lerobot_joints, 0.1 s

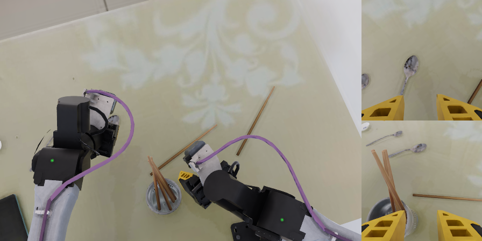R joints 54 41 41 -40 11 20, 169 -49 198, 59 49 -63, 53 -83 -15, 27. L joints -16 75 65 -48 6 11, 310 123 187, 47 -24 -85, -48 -88 -1, 26. Camera 51 -4 1060, 26 -5 -96, -20 -98 0
{"right_j1.pos": 53.9, "right_j2.pos": 40.8, "right_j3.pos": 40.6, "right_j4.pos": -40.1, "right_j5.pos": 10.9, "right_j6.pos": 20.3, "right_grip.pos": 29, "left_j1.pos": -15.9, "left_j2.pos": 74.9, "left_j3.pos": 64.6, "left_j4.pos": -48.1, "left_j5.pos": 6.0, "left_j6.pos": 11.2, "left_grip.pos": 28}

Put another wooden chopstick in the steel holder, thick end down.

{"right_j1.pos": 43.3, "right_j2.pos": 37.9, "right_j3.pos": 43.4, "right_j4.pos": -47.5, "right_j5.pos": 5.5, "right_j6.pos": 14.1, "right_grip.pos": 30, "left_j1.pos": -22.5, "left_j2.pos": 83.2, "left_j3.pos": 72.2, "left_j4.pos": -51.8, "left_j5.pos": 1.3, "left_j6.pos": 9.6, "left_grip.pos": 28}
